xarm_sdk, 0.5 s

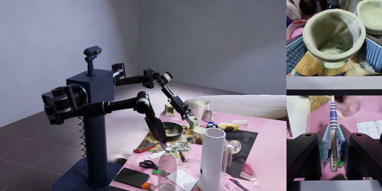R 664 -267 127, 23 33 -91, 83 -56 1, 11. L 732 164 95, 71 -1 -71, -1 -100 0, 72. Base. Camera 1026 -1470 880, -35 87 -34, 93 37 0
right.set_servo_cartesian([663.8, -267.2, 126.7, 179.6, -23.9, 56.2])
right.set_gripper_position(114)
left.set_servo_cartesian([732.5, 164.3, 94.9, 179.8, -45.0, -0.5])
left.set_gripper_position(727)
base.move(0.0, 0.0, 0.0)

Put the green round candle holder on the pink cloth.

right.set_servo_cartesian([663.8, -267.1, 126.8, 179.7, -23.9, 56.2])
right.set_gripper_position(69)
left.set_servo_cartesian([723.8, 176.0, 91.6, 180.1, -44.2, 2.8])
left.set_gripper_position(624)
